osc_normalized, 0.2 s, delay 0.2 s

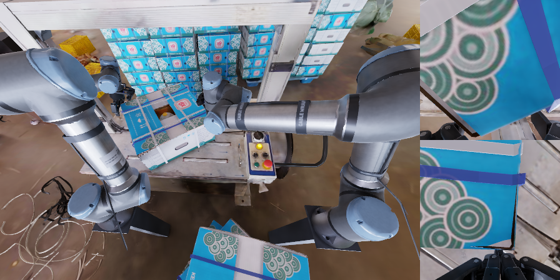R 440 38 139, 13 -1 -99, 62 -78 9, 0. L 552 639 133, -10 29 -95, -99 -11 7, 88. Camera -115 3 757, 59 7 -80, 7 -100 -4

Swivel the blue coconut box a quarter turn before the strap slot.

[0.000, 0.000, 0.000, 0.000, 0.000, 0.000, 1.00, 0.016, -0.010, -0.013, -0.022, -0.019, -0.005, -1.00]
